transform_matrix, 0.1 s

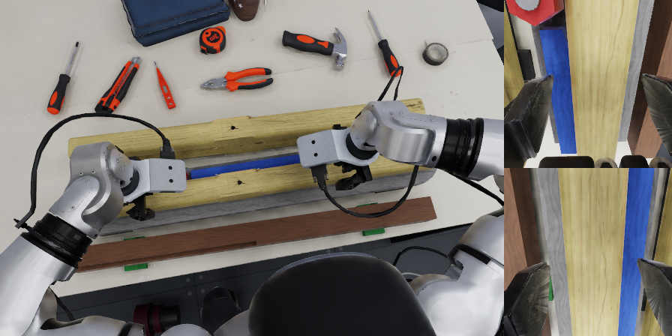R 239 -126 102, -1 17 -99, 100 -3 -1, 66. L 253 202 101, 1 -7 -100, -100 4 -1, 65. Camera 86 52 682, 30 -6 -95, -19 -98 0
right matrix: 0.034 0.999 -0.007 0.239 0.985 -0.032 0.171 -0.126 0.171 -0.013 -0.985 0.102; gripper: 0.066
left matrix: -0.041 -0.999 0.007 0.253 -0.997 0.041 -0.071 0.202 0.071 -0.010 -0.997 0.101; gripper: 0.065

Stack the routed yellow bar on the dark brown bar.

right matrix: 0.034 0.999 -0.007 0.239 0.985 -0.032 0.170 -0.126 0.170 -0.013 -0.985 0.102
left matrix: -0.032 -0.999 -0.014 0.251 -0.996 0.033 -0.080 0.200 0.080 0.012 -0.997 0.097; gripper: 0.066
